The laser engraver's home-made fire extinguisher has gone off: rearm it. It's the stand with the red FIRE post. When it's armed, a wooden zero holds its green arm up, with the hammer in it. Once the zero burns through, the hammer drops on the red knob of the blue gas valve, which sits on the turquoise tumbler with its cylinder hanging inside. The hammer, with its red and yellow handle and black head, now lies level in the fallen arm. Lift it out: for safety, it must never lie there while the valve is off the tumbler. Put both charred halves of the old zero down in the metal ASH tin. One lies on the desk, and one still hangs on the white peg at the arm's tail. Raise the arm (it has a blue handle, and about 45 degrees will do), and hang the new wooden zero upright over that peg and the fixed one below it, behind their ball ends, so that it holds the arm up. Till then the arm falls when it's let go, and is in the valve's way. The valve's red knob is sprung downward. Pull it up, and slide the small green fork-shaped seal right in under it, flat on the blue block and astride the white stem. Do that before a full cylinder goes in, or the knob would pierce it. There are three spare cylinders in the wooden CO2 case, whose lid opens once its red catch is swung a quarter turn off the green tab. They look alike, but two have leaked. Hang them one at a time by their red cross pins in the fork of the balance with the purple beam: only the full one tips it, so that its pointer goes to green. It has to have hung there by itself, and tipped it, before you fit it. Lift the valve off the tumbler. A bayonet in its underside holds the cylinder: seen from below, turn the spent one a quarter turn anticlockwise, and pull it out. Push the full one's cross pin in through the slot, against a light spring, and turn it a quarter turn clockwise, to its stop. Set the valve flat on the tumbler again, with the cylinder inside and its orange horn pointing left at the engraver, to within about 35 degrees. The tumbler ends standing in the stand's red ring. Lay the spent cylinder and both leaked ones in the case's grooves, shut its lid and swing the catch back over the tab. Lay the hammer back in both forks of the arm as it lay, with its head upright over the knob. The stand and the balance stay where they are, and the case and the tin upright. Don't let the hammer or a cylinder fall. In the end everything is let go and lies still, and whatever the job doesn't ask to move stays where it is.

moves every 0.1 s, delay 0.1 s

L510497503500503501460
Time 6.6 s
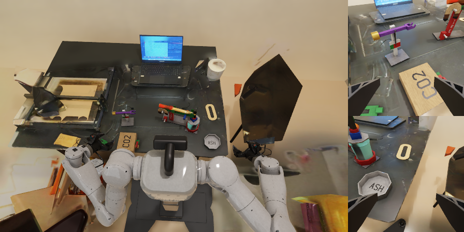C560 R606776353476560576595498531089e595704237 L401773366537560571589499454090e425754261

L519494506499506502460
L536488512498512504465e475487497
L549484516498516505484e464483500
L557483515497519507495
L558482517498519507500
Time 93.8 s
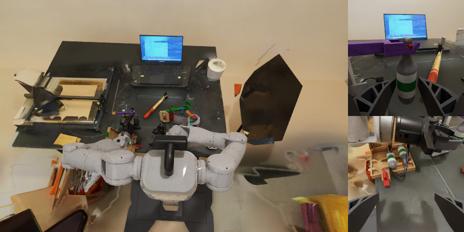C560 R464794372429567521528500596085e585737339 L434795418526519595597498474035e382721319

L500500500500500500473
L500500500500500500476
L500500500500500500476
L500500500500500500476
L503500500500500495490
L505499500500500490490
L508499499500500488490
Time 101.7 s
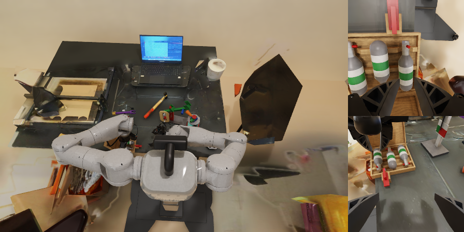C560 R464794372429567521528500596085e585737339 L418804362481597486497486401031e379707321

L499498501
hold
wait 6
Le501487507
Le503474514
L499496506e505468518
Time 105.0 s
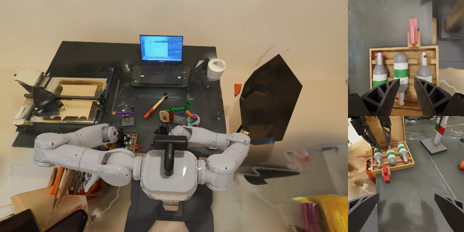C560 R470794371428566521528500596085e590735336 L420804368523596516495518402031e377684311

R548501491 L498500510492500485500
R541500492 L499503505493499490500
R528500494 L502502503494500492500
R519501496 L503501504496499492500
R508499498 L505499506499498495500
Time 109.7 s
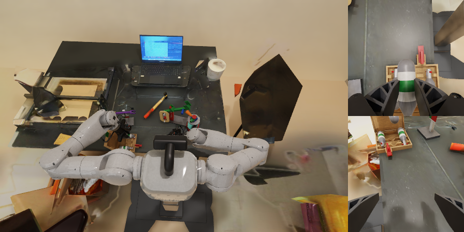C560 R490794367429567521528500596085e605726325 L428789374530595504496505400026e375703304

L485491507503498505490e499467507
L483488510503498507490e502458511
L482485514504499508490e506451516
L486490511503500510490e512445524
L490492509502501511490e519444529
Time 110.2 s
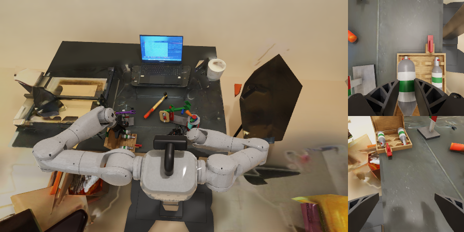C560 R490794367429567521528500596085e605726325 L421784380521597510499511401026e376686309

L497491513503502510490e526447533
L503494514503503511490e534450538
L509498513503504511490e540456541
L515502511502505510490e545464541
L519506508502506509490e548472540
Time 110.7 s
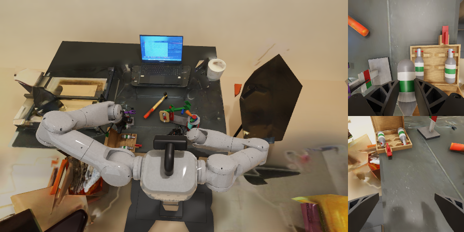C560 R490794367429567521528500596085e605726325 L423781388505599516494517402026e391661327

L523510506502506509490e550479538
L524512502501506508490e549487534
L523513499500506506490e544492529
L519513497500506505490e537496522
L515511497500505504490e529499516
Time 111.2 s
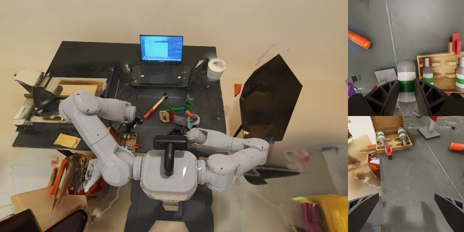C560 R490794367429567521528500596085e605726325 L434785391494598520484519403026e412653344

L510507497500503502490e518500509
L504503498e507500504
L502501498
hold
hold
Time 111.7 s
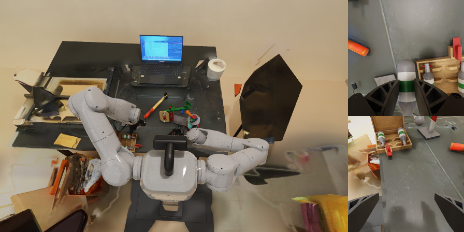C560 R490794367429567521528500596085e605726325 L437787390492598520480518404026e419653349

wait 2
L506500508502501504490
L511500516505502509490
L520501529508505516490
L526502536510507522490
L525502539511508523490
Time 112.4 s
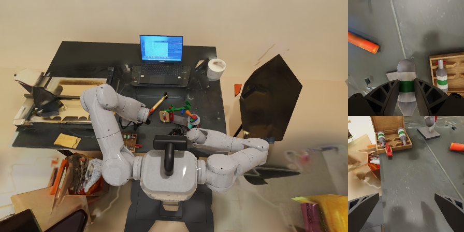C560 R490794367429567521528500596085e605726325 L441787400475592529474522406026e431655354

L518504537511508523490
L508503531509507520490
L505504524507506517490e555522502
L499502517505503512490e544515498
L500500513504503508490
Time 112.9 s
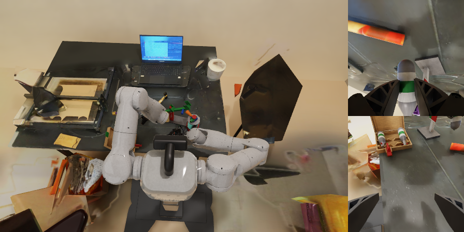C560 R490794367429567521528500596085e605726325 L445787416449573545456523413026e458666362

L499499507502501504490
L499500502
hold
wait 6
L494503500498496500490
L489506500496492500490
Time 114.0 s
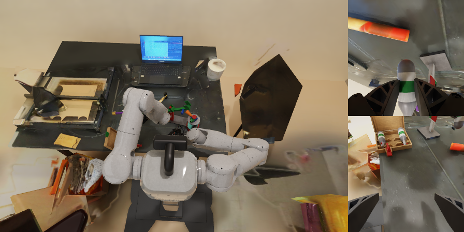C560 R490794367429567521528500596085e605726325 L445788418445569547454522414026e464669362

L487509501497494500490
L487511500499497501490
L486511498499498507490e515516501
L488508499499499511490e525521498
L492507499499501514490
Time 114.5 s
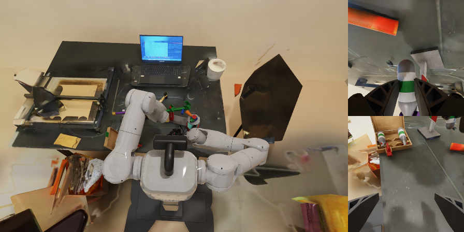C560 R490794367429567521528500596085e605726325 L438792418437567539461516410026e466675363

L492507499499500514490
L493508499499500513490
L495507499499501513490
L497506498499501511490
L498505499499501509490
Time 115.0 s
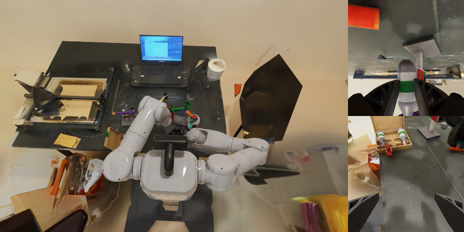C560 R490794367429567521528500596085e605726325 L433794417423551538458505409026e477687362

L499503499499500504490e501510500
L500502499e496503502
hold
hold
hold
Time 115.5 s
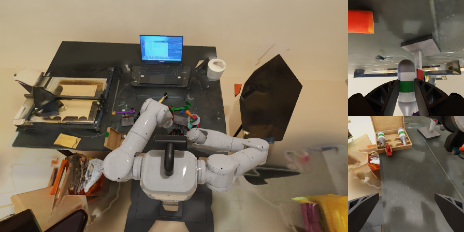C560 R490794367429567521528500596085e605726325 L433795417420547538457501409025e479691361

L499500500500500500518
L499500500500500500518
L500500500500500500514
hold
hold
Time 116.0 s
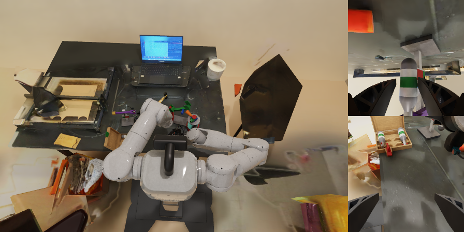C560 R490794367429567521528500596085e605726325 L433795417420547538458501409042e479691361

hold
hold
hold
hold
hold
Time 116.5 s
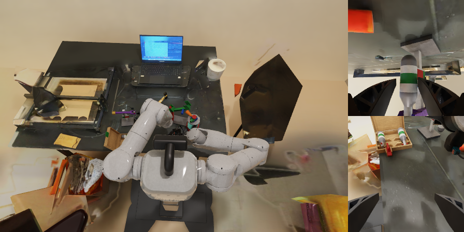C560 R490794367429567521528500596085e605726325 L433795417420547538458501409042e479691361

hold
hold
hold
hold
hold
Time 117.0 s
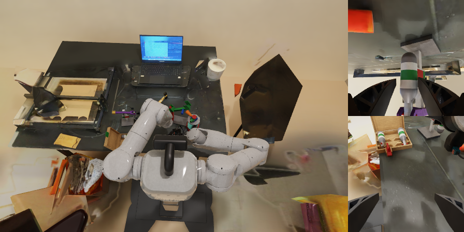C560 R490794367429567521528500596085e605726325 L433795417420547538458501409042e479691361

hold
hold
hold
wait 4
R507499504503506502500 L507495496500502498500
R514497508505511503500 L513490493500505495500
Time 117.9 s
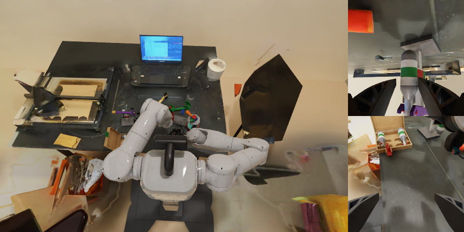C560 R491794368429566523529499596085e606726324 L433795417421548538457501410042e478690361

R524498510507518505500 L516487492503504490500
R529496515509524507500 L514486491505501487500
R535498513510527507500 L511489490507498483500
R535496515511528507500 L509492491508496481500
R536497514510529507500 L507494489508494479500e464475504
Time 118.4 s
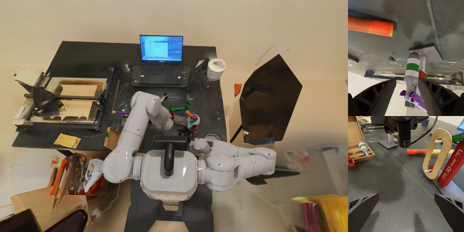C560 R504791377438551560565490575085e611726312 L442790413434559547455520413042e469676363

R535497514511529508500 L509493489509494479500e469477500
R535498514511528508500 L509492489510494478500
R535500514510528508500 L510493489511494476500
R533498515511528507500 L510492487511493475500e476480494
R531498515511527507500 L512492486511493474500e479482493
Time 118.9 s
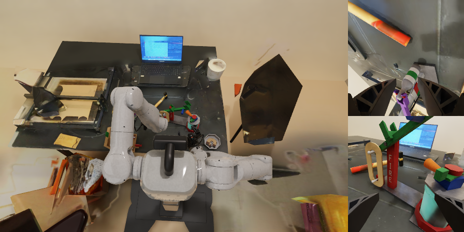C560 R524787387475527593596491528085e608734307 L448787408457571555478552417042e450666363

R523499512508521507500 L509490490511495479500
R518499510506516505500 L506494490508495481500
R515498508505513503500 L505497492505496486500
R512499506504511503500 L502497495504497491500
R506501503503506502500 L501498497502499495500
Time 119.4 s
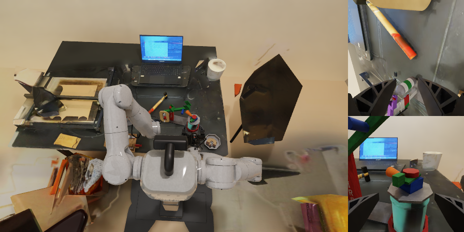C560 R536786393506513599600499494085e601743308 L453783404476572565504568427042e441662361

L500500498
hold
hold
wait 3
R501501512
R503503523
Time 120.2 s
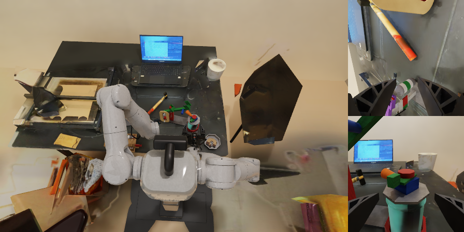C560 R536786394509512599600500491085e599745308 L453783404478572566506569428042e439662361

R504501531
R504502531
R504501526
R503500520e496503503
R502500511e498502499
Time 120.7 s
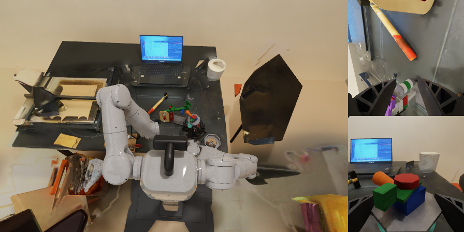C560 R538788407509511599600500491085e597746313 L453783404478572566506569428042e439662361

R501501503
hold
hold
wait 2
R500501500499499500460
R500500500499499500460
